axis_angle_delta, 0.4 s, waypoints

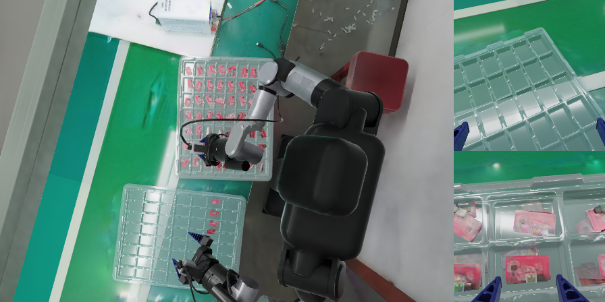R 390 -32 38, 64 11 -76, 17 -99 0, 45. L 343 314 229, 79 -23 -56, -26 -96 1, 103. Camera 262 7 1360, 1 -4 -100, -97 -25 0

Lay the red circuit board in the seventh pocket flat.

right position: -0.2 -0.5 1.6; gripper: 4.5
